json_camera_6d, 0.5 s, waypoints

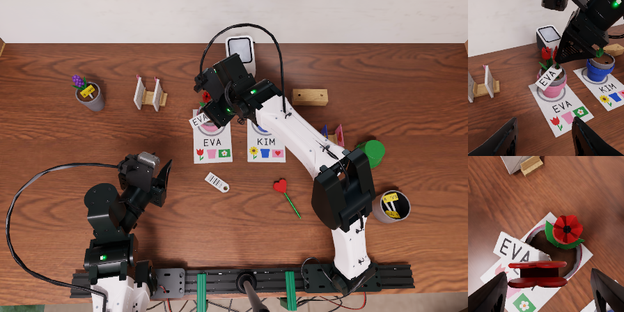R -52 -133 864, -46 -5 89, 63 -72 29, 61. L -168 14 740, 37 -70 61, 92 39 -10, 41. Camera 926, 3 -33 -94
{"right": {"position": [-0.052, -0.133, 0.864], "rotation": [-0.628, -0.691, -0.358, 0.630, -0.722, 0.287], "gripper": 0.061}, "left": {"position": [-0.168, 0.014, 0.740], "rotation": [0.166, -0.594, -0.787, 0.915, 0.389, -0.101], "gripper": 0.041}}

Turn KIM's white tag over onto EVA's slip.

{"right": {"position": [-0.027, -0.106, 0.762], "rotation": [-0.595, -0.671, -0.443, 0.621, -0.733, 0.277], "gripper": 0.048}, "left": {"position": [-0.167, 0.014, 0.740], "rotation": [0.167, -0.594, -0.787, 0.915, 0.390, -0.101], "gripper": 0.042}}
